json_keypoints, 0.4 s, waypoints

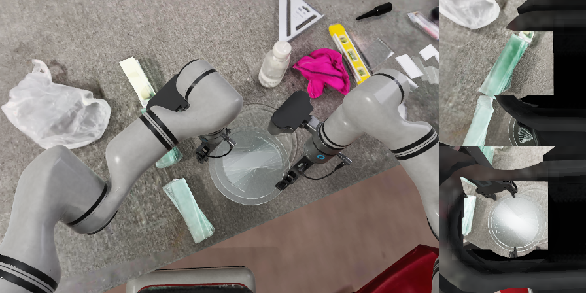R 317 -229 26, -10 10 -99, 71 -69 -14, 62. L 390 -55 25, 11 -11 -99, 72 -68 15, 62. Camera 149 1 705, 33 -10 -94, -4 -100 9
{"right": {"points": [328.9, -241.2, 145.2, 287.5, -200.7, 32.3, 345.9, -257.0, 20.5]}, "left": {"points": [376.3, -42.1, 143.3, 419.1, -82.7, 31.1, 360.4, -26.9, 18.5]}}

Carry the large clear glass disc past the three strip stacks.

{"right": {"points": [328.5, -240.1, 138.3, 286.9, -199.7, 25.5, 345.3, -256.0, 13.6]}, "left": {"points": [376.3, -43.6, 137.3, 419.2, -83.9, 25.0, 360.6, -28.0, 12.4]}}
